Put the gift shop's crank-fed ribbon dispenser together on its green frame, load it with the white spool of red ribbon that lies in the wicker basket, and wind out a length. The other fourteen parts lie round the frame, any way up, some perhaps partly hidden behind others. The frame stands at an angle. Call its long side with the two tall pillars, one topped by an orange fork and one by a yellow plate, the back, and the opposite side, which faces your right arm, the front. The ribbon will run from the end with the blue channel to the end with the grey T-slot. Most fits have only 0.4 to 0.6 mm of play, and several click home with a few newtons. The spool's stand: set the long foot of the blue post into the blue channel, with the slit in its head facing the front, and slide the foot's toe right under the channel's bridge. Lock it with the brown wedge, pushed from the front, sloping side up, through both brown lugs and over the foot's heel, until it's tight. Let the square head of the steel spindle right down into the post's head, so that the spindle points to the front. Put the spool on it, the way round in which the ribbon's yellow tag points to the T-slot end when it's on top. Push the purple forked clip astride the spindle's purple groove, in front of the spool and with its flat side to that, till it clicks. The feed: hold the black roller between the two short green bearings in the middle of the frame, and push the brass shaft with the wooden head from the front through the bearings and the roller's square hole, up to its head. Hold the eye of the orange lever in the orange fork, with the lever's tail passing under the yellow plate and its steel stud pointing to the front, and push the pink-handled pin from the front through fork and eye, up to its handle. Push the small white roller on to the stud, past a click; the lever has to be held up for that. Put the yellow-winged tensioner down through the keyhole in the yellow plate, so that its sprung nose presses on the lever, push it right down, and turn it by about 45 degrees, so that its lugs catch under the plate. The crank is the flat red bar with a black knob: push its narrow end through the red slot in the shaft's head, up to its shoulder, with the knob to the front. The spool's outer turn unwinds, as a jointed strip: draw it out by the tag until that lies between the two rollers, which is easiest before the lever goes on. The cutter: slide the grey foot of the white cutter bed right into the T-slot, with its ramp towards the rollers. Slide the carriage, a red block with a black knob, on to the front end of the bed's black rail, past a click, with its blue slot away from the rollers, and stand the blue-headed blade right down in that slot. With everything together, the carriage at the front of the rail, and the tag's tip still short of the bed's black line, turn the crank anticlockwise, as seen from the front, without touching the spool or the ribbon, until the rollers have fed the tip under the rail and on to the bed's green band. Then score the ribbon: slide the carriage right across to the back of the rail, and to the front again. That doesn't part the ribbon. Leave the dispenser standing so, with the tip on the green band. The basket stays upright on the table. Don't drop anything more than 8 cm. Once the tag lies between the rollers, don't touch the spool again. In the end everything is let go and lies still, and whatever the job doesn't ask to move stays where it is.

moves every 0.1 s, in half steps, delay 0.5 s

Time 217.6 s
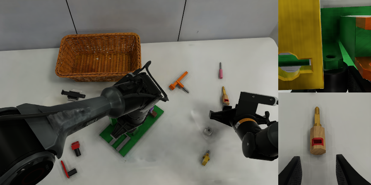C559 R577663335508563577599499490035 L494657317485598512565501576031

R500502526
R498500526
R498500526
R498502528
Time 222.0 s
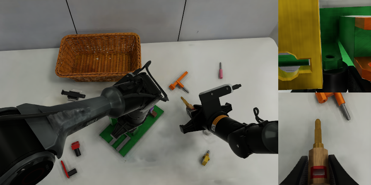C559 R543658329468568566589497546020 L494657317485598512565501576031

R437498439500476520490
R437498441502480526490
R446498448500486528490
R458496454498490526490
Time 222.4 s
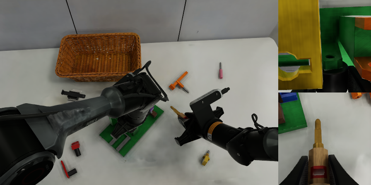C559 R535659321458569559580497560020 L494657317485598512565501576031

R469496463496494522490
R476498468497496518490
R482498470497496516490
R486498473497496514490
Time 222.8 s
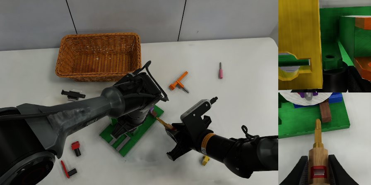C559 R524658312444563553571505570020 L494657317485598512565501576031

R490498475495498514490
R488498475495496514490
R488498473495496512490
R488496473497496512490
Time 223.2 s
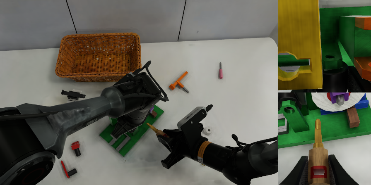C559 R518657307434556550568514572020 L494657317485598512565501576031

R494498477497496508490
R497500492
R496502500
R494504504
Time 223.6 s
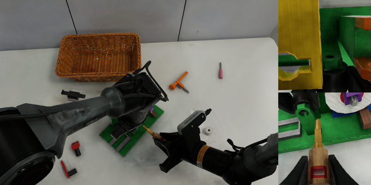C559 R515656304429551549565521573020 L494657317485598512565501576031

R489504507
R492506503
R498506500
R502508498
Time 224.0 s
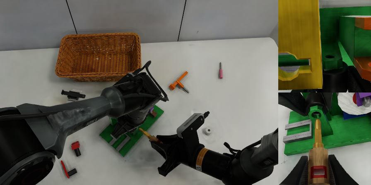C559 R513655302426548547563525574020 L494657317485598512565501576031

R502506498
R502506498
R502506498
R500504498
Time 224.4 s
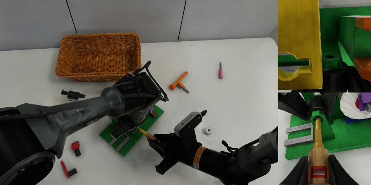C559 R512655303425547547562525574020 L494657317485598512565501576031

hold
hold
hold
hold
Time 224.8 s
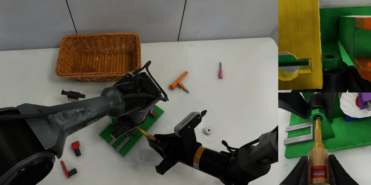C559 R512655303425548547562525574020 L494657317485598512565501576031

R494498506
R489498509502500502490
R489498509
R494498506
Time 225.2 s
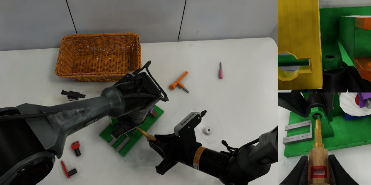C559 R512656303426548546563525574020 L494657317485598512565501576031

R494496504
R496496502
R496498502
hold
hold
